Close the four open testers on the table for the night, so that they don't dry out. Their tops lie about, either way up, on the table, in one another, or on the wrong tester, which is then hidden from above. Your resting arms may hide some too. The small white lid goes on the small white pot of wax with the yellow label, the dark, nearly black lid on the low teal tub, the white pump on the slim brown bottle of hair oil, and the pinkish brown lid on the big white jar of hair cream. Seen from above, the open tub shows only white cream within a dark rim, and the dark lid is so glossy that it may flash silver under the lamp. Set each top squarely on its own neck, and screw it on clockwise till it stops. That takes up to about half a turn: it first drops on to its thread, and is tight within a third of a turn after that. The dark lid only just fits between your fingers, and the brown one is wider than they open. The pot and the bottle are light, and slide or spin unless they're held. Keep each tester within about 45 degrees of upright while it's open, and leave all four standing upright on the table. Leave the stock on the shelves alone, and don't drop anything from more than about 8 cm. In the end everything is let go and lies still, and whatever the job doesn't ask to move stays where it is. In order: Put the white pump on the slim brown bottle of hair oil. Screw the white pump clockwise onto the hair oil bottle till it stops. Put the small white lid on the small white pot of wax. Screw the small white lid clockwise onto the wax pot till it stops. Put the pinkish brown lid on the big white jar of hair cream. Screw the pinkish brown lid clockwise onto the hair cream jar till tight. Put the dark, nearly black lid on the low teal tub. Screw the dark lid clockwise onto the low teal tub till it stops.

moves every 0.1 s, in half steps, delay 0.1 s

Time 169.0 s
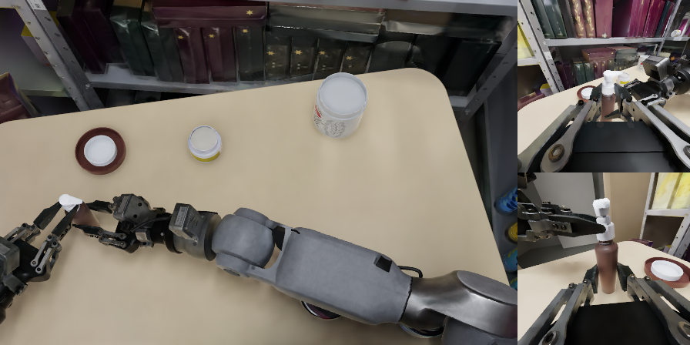C569 R421714312405525520521500598034e578689264 L427697315549517586587501451023e390624182

L495512497
L495512497
L495512497
L495512497
L495512497
L495512497
L495512497
L495512497
L495512497
L495512497
L494512495496514501490
R499498498498496501490 L496512495496530501490
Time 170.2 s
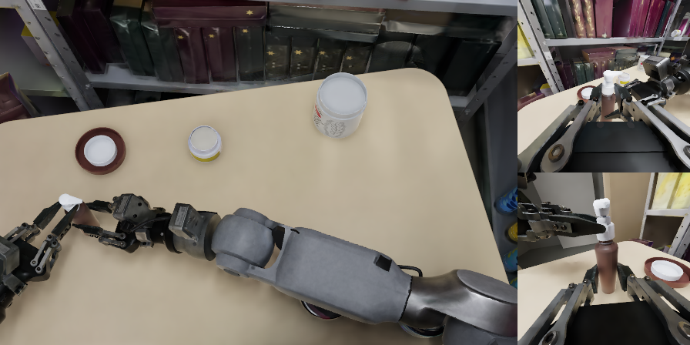C569 R421714312405525520521500598034e578688264 L427697315552517584585500448023e389625184

R499498498498494501490 L494514495497536503490e486534531
R500498500500492500490 L495514497497534505490e491548526
R500498500500492500490 L493514498499532502490
R499498502500494500490 L493514498498534501490
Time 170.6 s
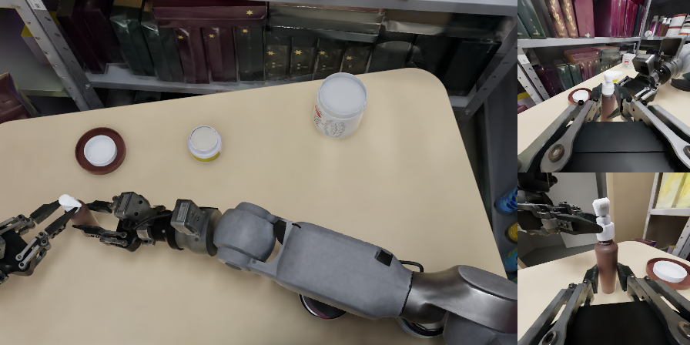C569 R421714312404525515516501599034e579687266 L428697314571517568569500428023e385630191

R499498502500494500490e502484520 L493514498497534503490e481530556
R499498502500494500490e501482523 L493514496497532505490e487534554
R499500502502494499490 L493512498499532502490
R499498502502494499490 L493514498497534503490
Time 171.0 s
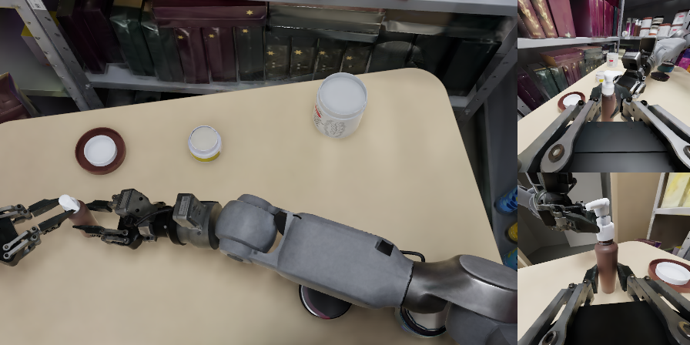C569 R421714312404525511511501599034e579685269 L428697314586517548549501413023e381634205

R499498502500494500490 L493514498497534503490
R499498502500494500490 L491514498499532502490e488510585
L491514498499518502490e498516542
R499498502 L492512500
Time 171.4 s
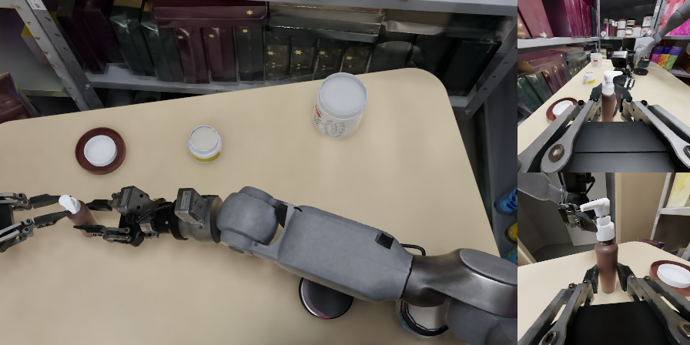C569 R421714312403525507508500600034e579683270 L428697314594517528529501404023e378634219

L493514498
L493514496
L493512496
L493512496
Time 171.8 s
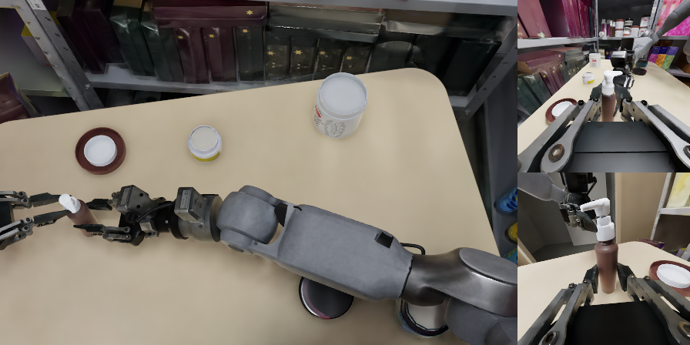C569 R421714312403525507508501600034e578683270 L428697314594517528529501404023e378634220

L493514496
L493514496
L493512498
L493512496
L493512496
L493512496
L493512496
L496508499
L498502501
L498504499499498502519
L498504499499498502519
R501502504 L498504499498500501515
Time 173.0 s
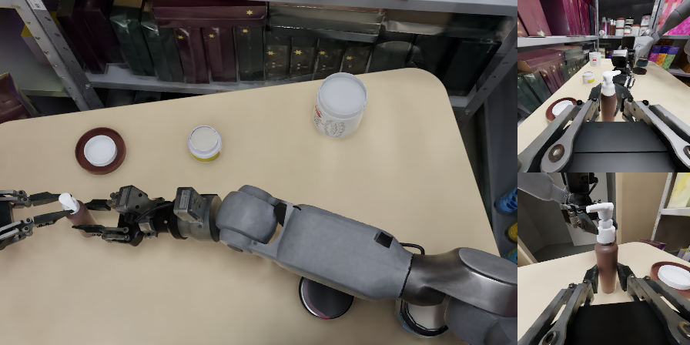C569 R420712311403524506507500600034e578683270 L428697314594518529529500404030e378634220

R511518516 L500500500500500500505
R511518516 L498502499e503510495
R509514510
R509510508
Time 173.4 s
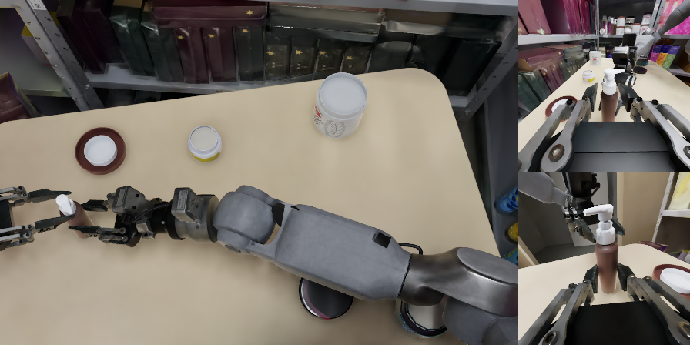C569 R420712311403524506507501600034e578683271 L428698314594519529529500404040e378635218

R506508505 L499498502501484502500
R503504503 L499500504499468504500
L503500495499462502500
L507494496499462502500
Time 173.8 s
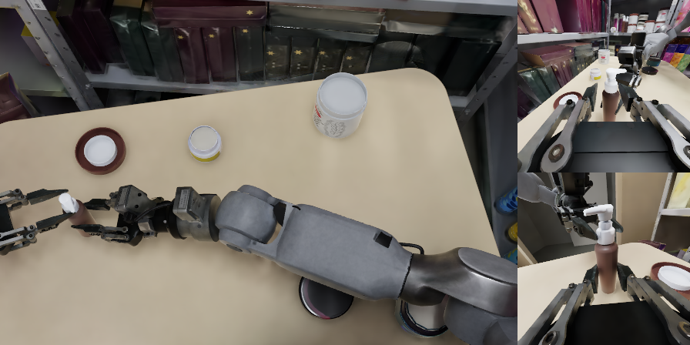C569 R421713312403525507507501600034e578683271 L427698315588521543544500410040e381636208

L509494495499462502500
L509494495499464502500e546510403
L509496495496464501500e550508408
L508494498498462501500
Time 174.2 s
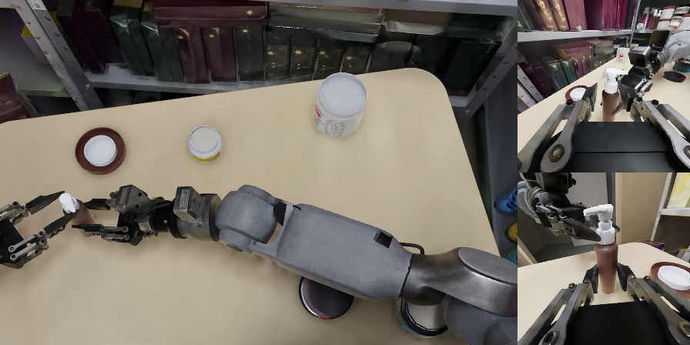C569 R421713312403525507507501600034e578683271 L426698316569524569571500429040e390637186

L509494495499462502500
L509496495497464503500
L509494495496464501500
L508496498496464501500
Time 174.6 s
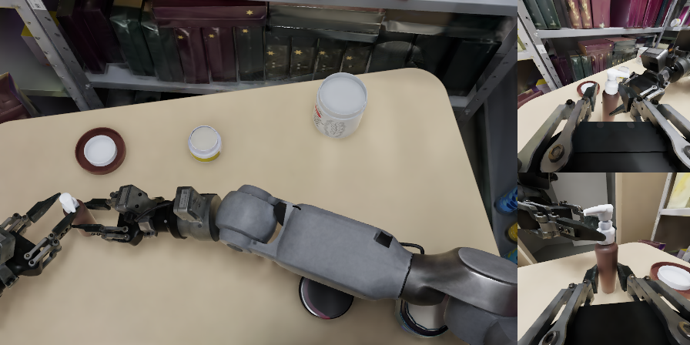C569 R421713312403525507507501600034e578683271 L425698316549527583586500449040e399637173

L511498495496464501500
L511498497496462501500
L511498497496462499500
L511496497498464499500
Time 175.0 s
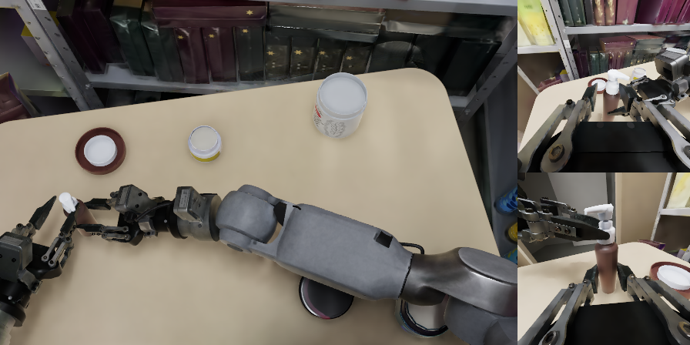C569 R421714312403525507508501600034e578683271 L424698316522530593597501476040e409637163

L512494498498464499500
L513496500498462499500
L511494503498462499500
L511494503499462496500
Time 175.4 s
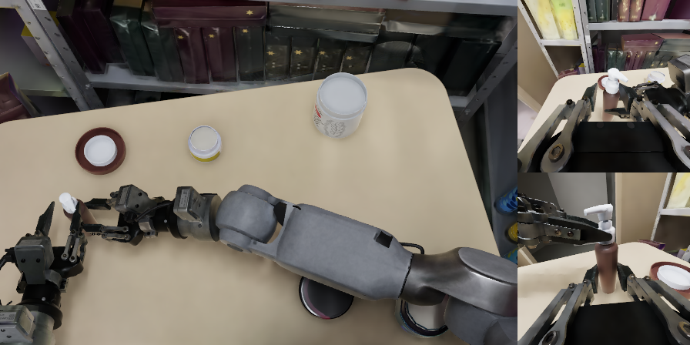C569 R421714312403525507508501600034e578683271 L423699315491534594600502509040e419646158

L511492503499464496500
L511494503499464496500
L512492505499480498500
L512492507501494498500
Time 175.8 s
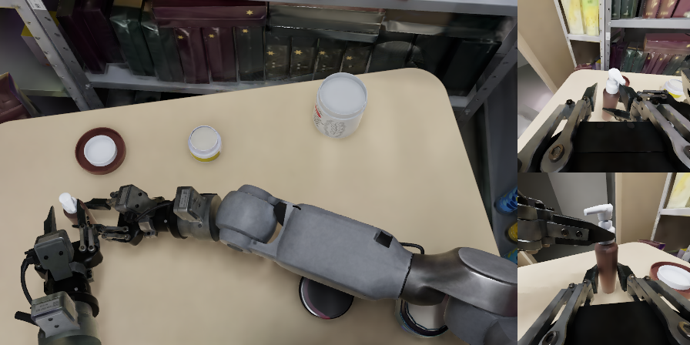C569 R421714312403525507508501600034e578683271 L424699315471535589595500531040e426657159

L502496501
hold
hold
hold
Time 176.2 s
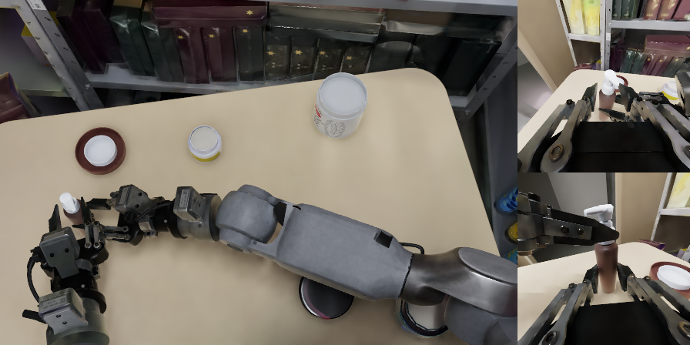C569 R421714312403525507508501600034e578683271 L425698315470535589595500532040e427659160

hold
hold
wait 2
L498504501500500500491
L498508501500500500491
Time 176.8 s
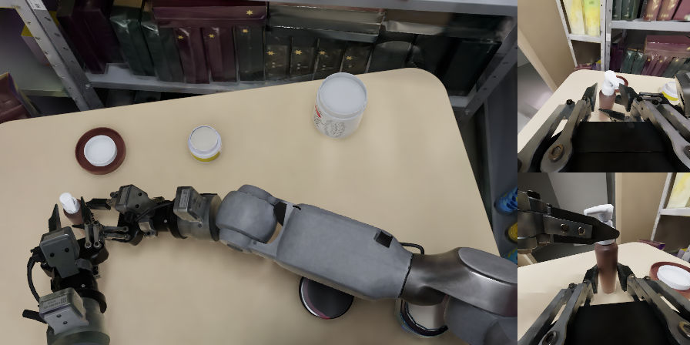C569 R421713312403525507507501600034e578683271 L425698315470535589595501532038e428659160

L500508500500500500472
L500504500500502500476e489494503
L500502500500500500484e488494502
L498502499500500500487
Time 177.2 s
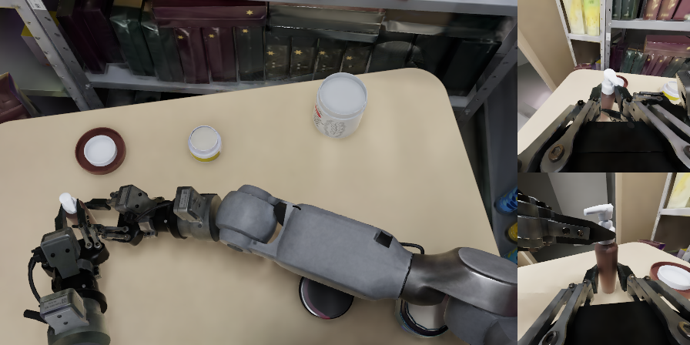C569 R421713312403525507507501600034e578683271 L425699315470535589595500532023e427659160

L498502501500500500487
L498502501500500500487
L500500500500518500490
R500500500500498500490 L500500500500534500490
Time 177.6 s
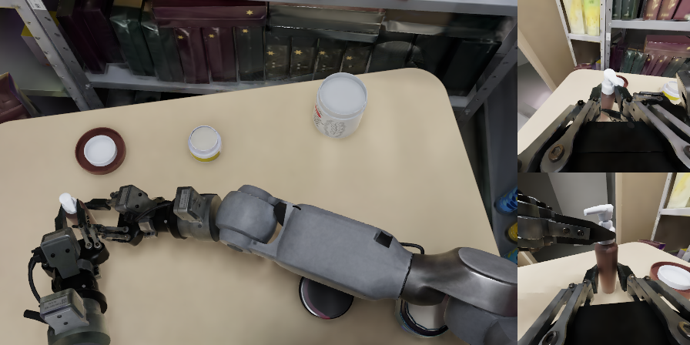C569 R421714312403525507508501600034e578683271 L425699316473535590596500529023e425657160

R497498497 L497502497499540502490
R497498497500496500490 L495500497499540502490
R497500497e498486515 L495502497499538502490
R496498499500496500490e496486516 L496500499499538504490
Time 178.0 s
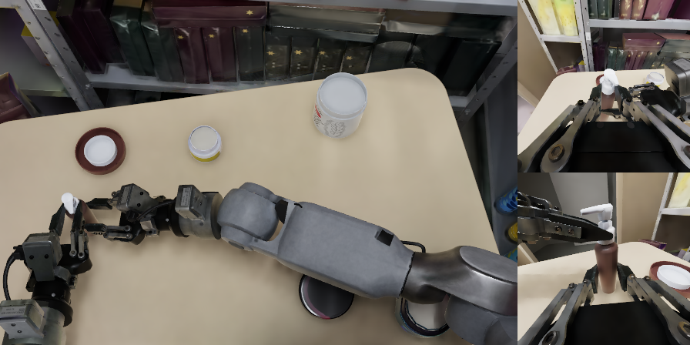C569 R421714312403525506506501600034e578682271 L426699316502535594600499498023e414641160

R498500499502494499490 L495502497499540502490
L496502499501540502490
R498498501500496500490 L496500499501540502490
R499500498 L496502499500538500490
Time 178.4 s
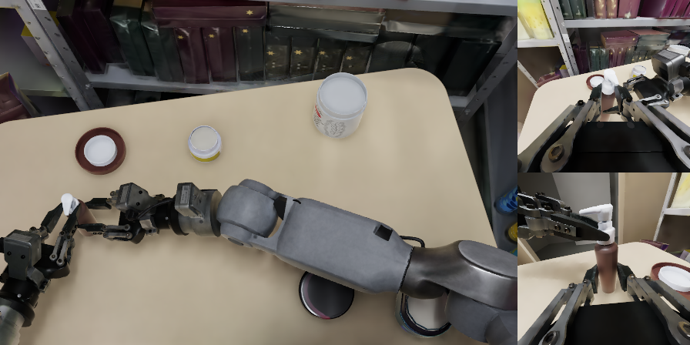C569 R421714312403525503504500600034e578681273 L427699315529535589595500469023e405634166

R500498500500494500490 L496502499501538502490
R500500500500494500490 L498502499501540502490
L496500501500540500490
R500500500498496501490 L496502501500540500490
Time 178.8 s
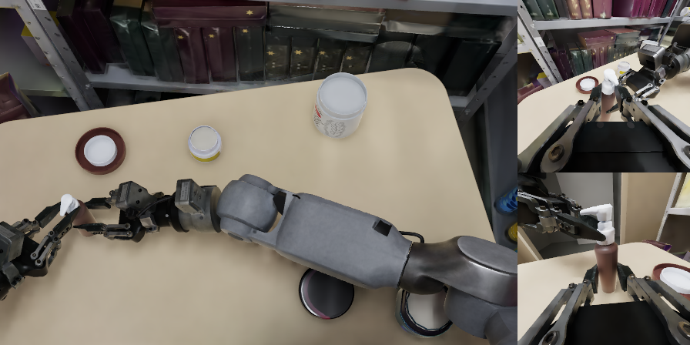C569 R421714311403525501501500600034e577680274 L427699315551535579584500446023e396632174

Re498486513 L496502501501540502490
R501498502500496500490e498486515 L496502501501538502490
R500500500502494499490 L496502501501538502490
L498502501500540500490
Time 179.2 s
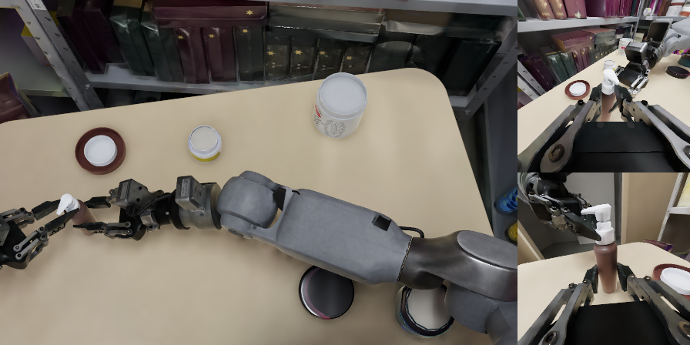C569 R421714312403525499499501600034e577679276 L428699315571535561565500424023e387632189

R499500498500496500490 L498502501500540500490
R499500498500494500490 L498504501500540500490
L498504501500540500490
R500502500500496500490 L496504501499538502490
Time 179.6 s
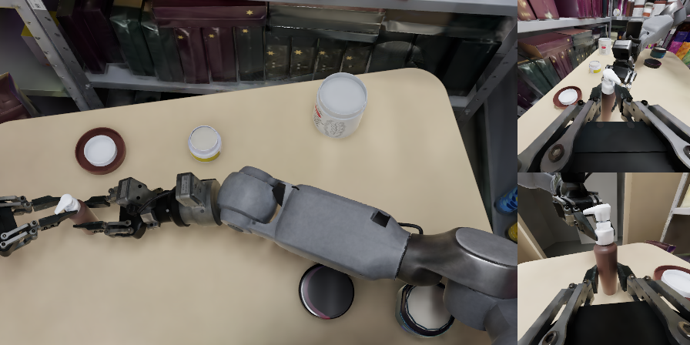C569 R421713312403525497497500600034e577678276 L428699314586534537540500408023e380630208

R501502498 L496506501499538502490
R502502499500494500490 L496506501501540502490
L494506500499524502490
L492506502
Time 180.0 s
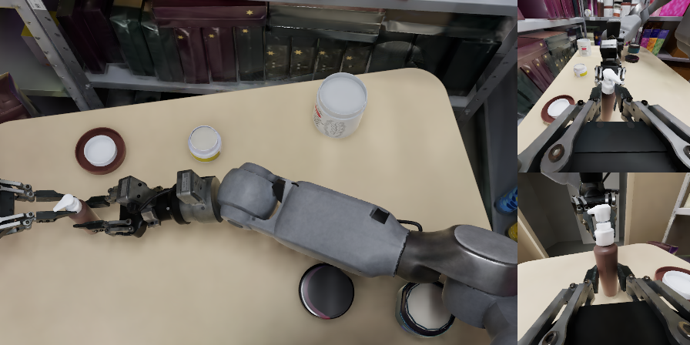C569 R421713312403525495494500600032e576677277 L429699314593535511512500401023e376623230

R501502496 L496506499
L496504501
L496502501
L496502501
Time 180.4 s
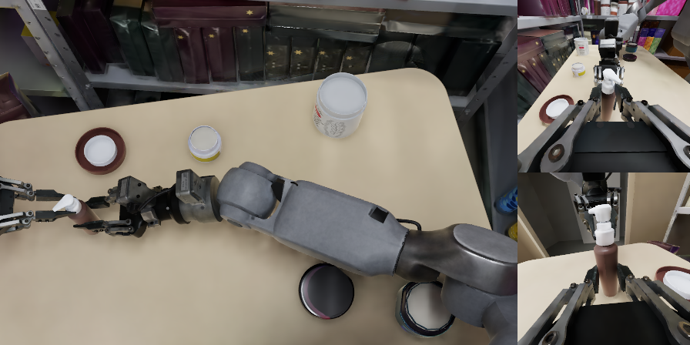C569 R421714311403525494494500600032e576677277 L429699313593535511512499401023e376622233

L497502503
L497502503
L497500503
L497500503
L497500503
L497500503
L497500503
R501498502500500500540 L497500503502498499540
R501498502500500500540 L497500503502498499540
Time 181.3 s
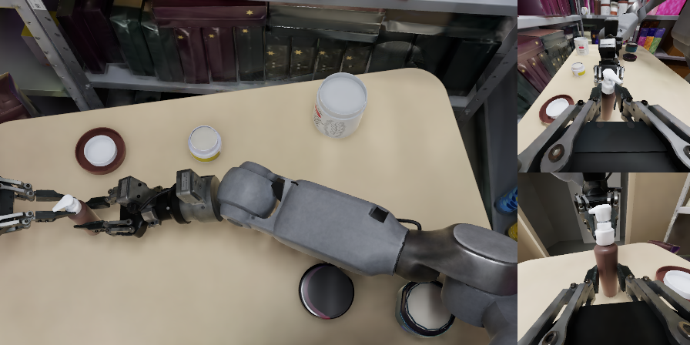C569 R421714311403525493493500600038e576677277 L428699314593535512513500401029e376622233

R499500504500502500540 L501500498500500500533
R501500504500502500531 L503498497500500500514
R501500502500502500519 L506498498
R501502502500500500510 L504498501
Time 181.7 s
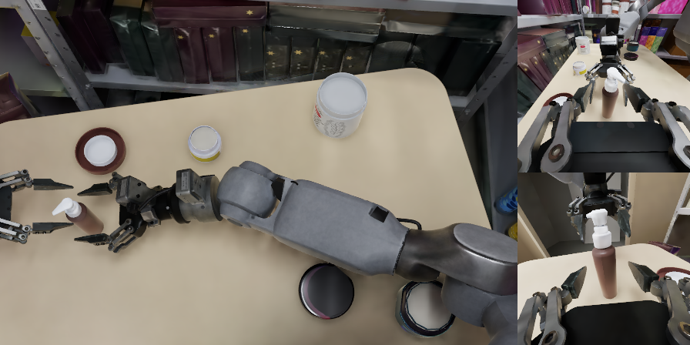C569 R421713311403524494493500600085e576677277 L428700314593536512513500401062e376622232

R502504501
hold
hold
hold
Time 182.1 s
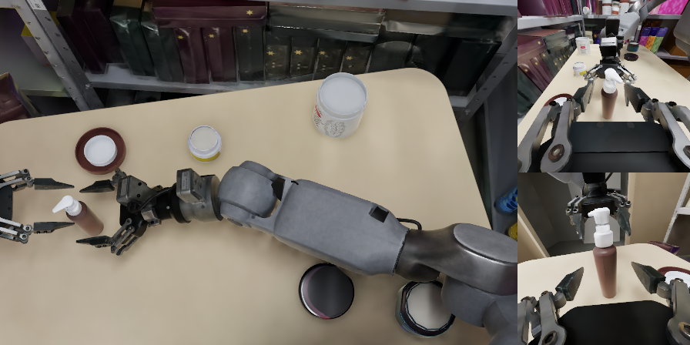C569 R421713311403525493493500600088e577677277 L428699313593535512513500401062e377624229

R530496502 L472488496498492507500
R557492504 L444476494496484516500
R552498507 L459474502501486510500
R552494512496504499490 L468476512502490512500
R562488511490504501490 L457484509497488520500
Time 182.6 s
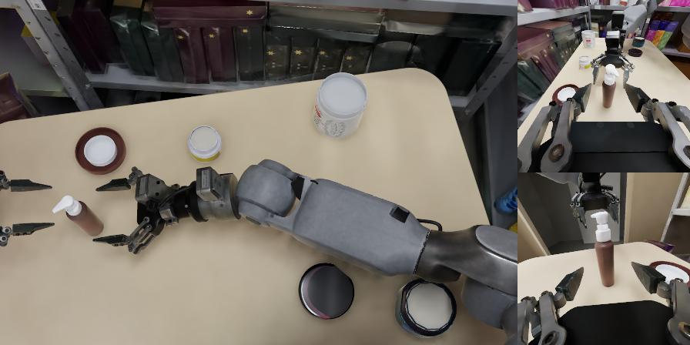C569 R429712312403524494494501600087e584676276 L420697313588544518521499402062e377628220

R570490523482508503492 L470502534497490524507
R565492529475510506500 L494524556497500524507e491464548
R543496518480506504500 L507522544497506518505e491462555
R537498520482508503500 L507530538495504518500
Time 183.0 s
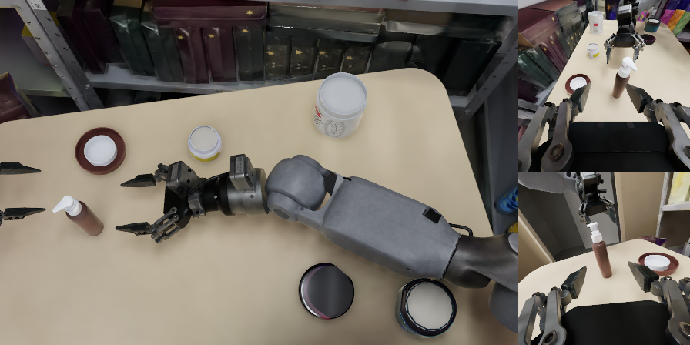C569 R441709316402520495498515599079e593677273 L416699322578559520524502403068e377625224

R537494520481508506500 L507542546494504521500
R544496522478508504500 L517540556494508521500
R532500517486506502500 L508532533494504514500
R532496517486506502500 L505534532494504514500
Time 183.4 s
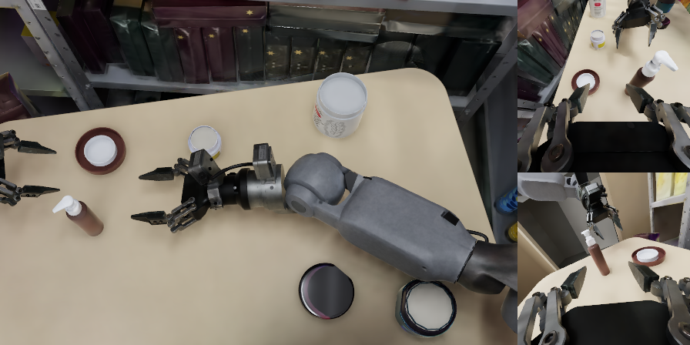C569 R448708319401516498503528596079e597678270 L418705332571569516520502402068e377620238

R536494516478508504500 L505544544493504519500
R542494523478508504500 L512542553496506520500
R531498514486506502500 L505532532496504516500
R525498513488506502500 L501530523496504514500
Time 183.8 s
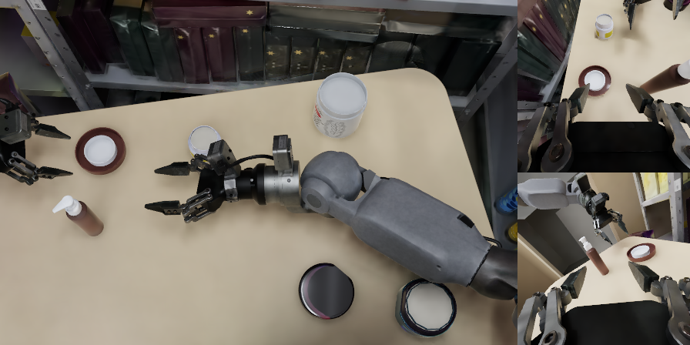C569 R453706322401513500505539592079e601678268 L420711340563576513517502401068e379616249

R522498512489504503500 L501528525495504512500
R523500514490504503500 L504524526495502512500
R522502512492504500500 L499522519497500509500
R519502507492504500500 L500518513496502507500
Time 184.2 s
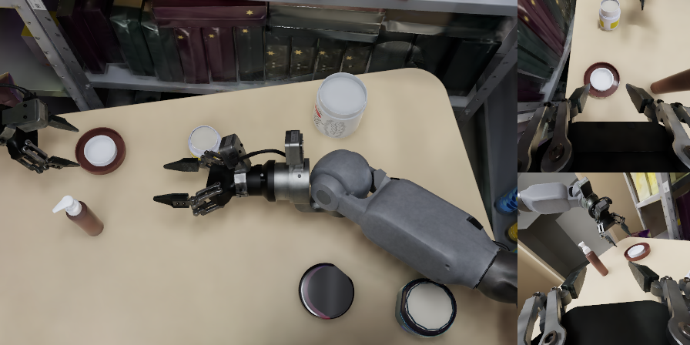C569 R457705324401511502507546588079e603679266 L421716346557582510515501401068e381614258

R514500506494502500500 L499516511495502506500
R512502505494502500500 L499514511497502505500
R512502507 L498514507497500505500
R512502507496502501500 L498514507497500505500
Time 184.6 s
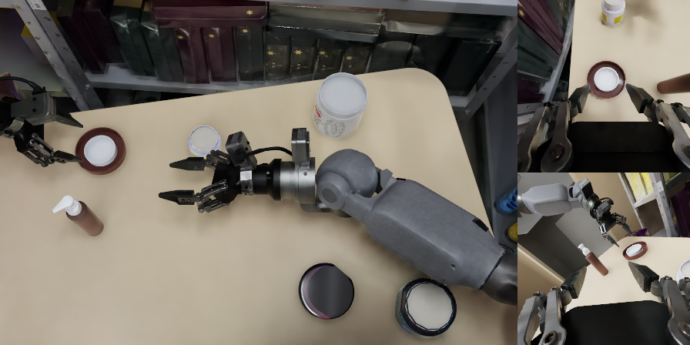C569 R459704325401511503508550586079e604679265 L422718349554584508513500401068e383613263

R512502505494502502500 L500514508498500507500
R510504505 L499512504
R507504504 L499506498
R505504503 L497506497
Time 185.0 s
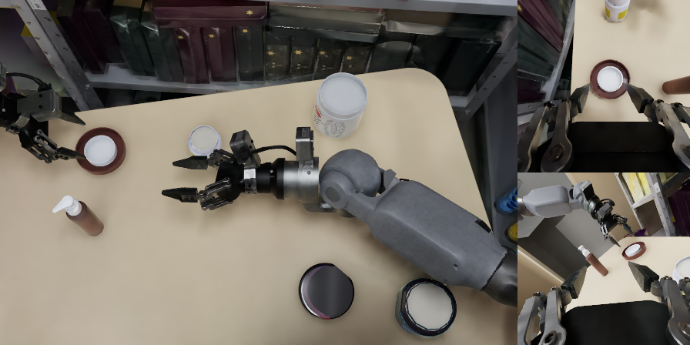C569 R460704326401510503508552585079e604679265 L422719351552585507513501401068e384612265

R504504501 L497506497
R504504501 L497506497
R504504501 L499504496
R504502501
hold
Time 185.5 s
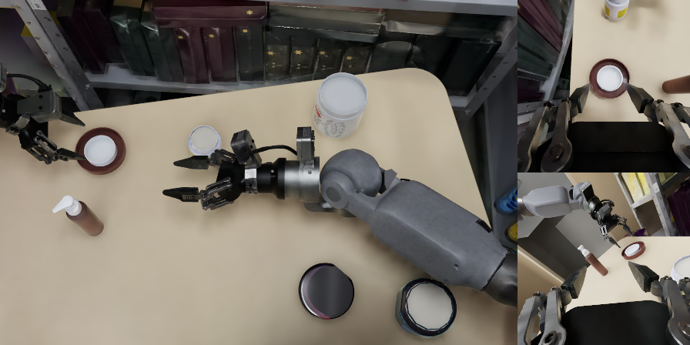C569 R460704326401510503508552585079e605679265 L422720350551585507513500401068e385612265

hold
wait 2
L510514497
L520524496
L517520493
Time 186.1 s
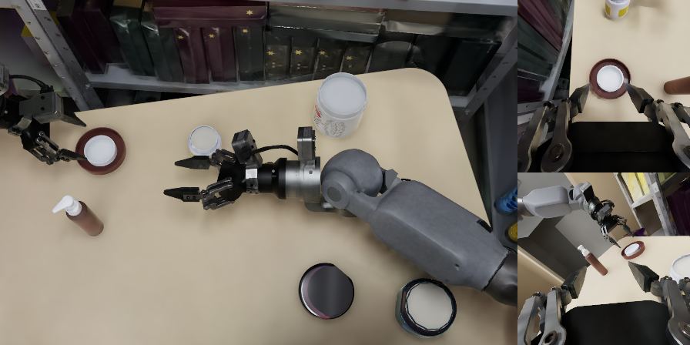C569 R461705326401510504508552585079e605679265 L423721350551586507514500401068e385613266

L513518496
L515518500
L513516496
L510512499
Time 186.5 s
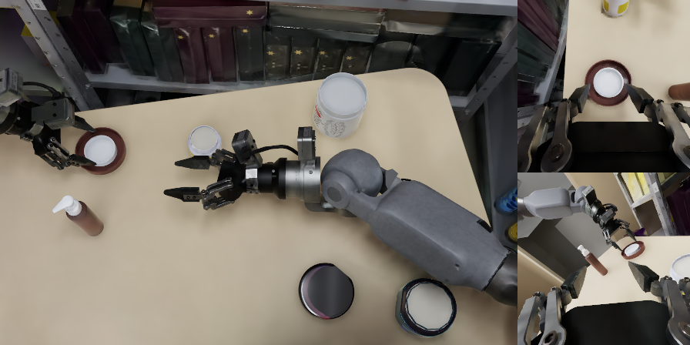C569 R461705326401510504508552585079e605679265 L426725350551586507513500401068e385613267

L508512500
L506510500
L506510500
L509512502
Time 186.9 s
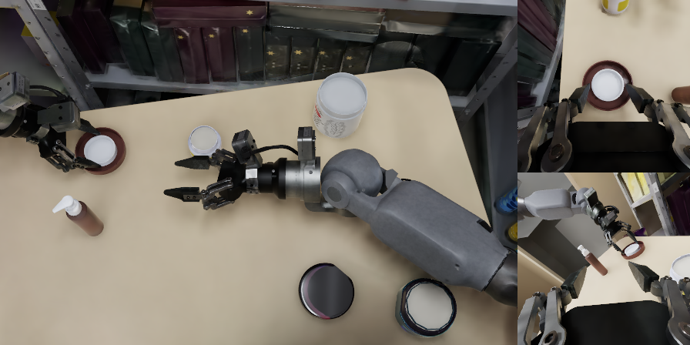C569 R461705326401510504508552585079e605679264 L427728349551586507513500401068e386614268

L507510502
L502506501
hold
hold
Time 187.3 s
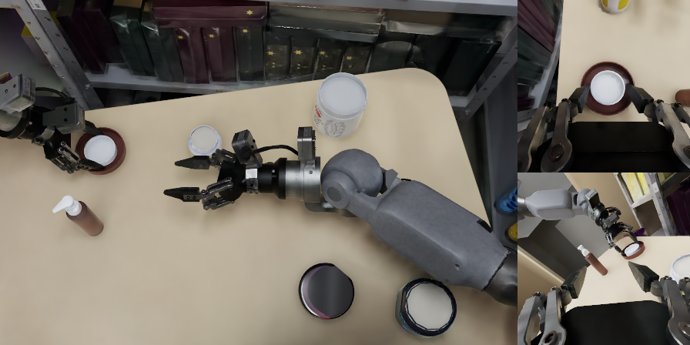C569 R461705326401510504508552585079e605679264 L428729350551586507513500401068e386614269

hold
L501498502502500499478
L500500500502500499478
L499500498500502500483
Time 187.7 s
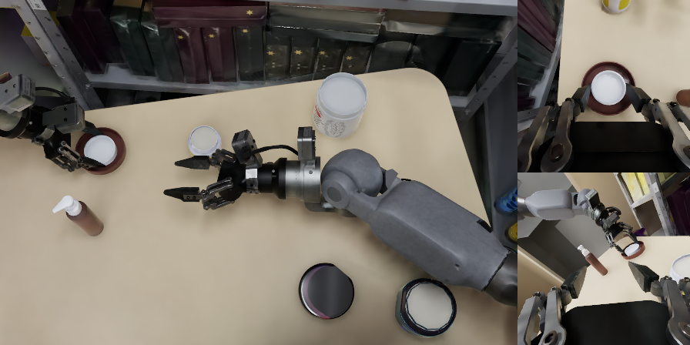C569 R461705326401510504508552585079e605679264 L429729350551585507513500401060e386614269

L498500501500500500489
L498500501500500500489
L500500500500500500489
R525494513484506503500 L502470499
R550488527471512507500 L504440499501500496490
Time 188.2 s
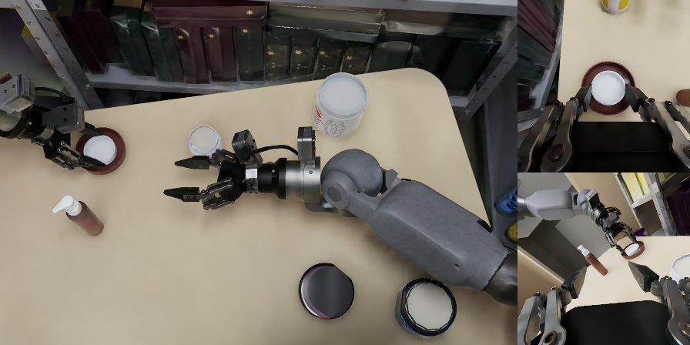C569 R462703326400509504508557582079e606679263 L428728349551586506513499401057e386614268

R558490533471514507500 L533436505505496488490
R550492527473510506500 L558452506506494484490
R538492522479508506500 L563466500506496484490
R538494524481510506500 L563470502505494482490
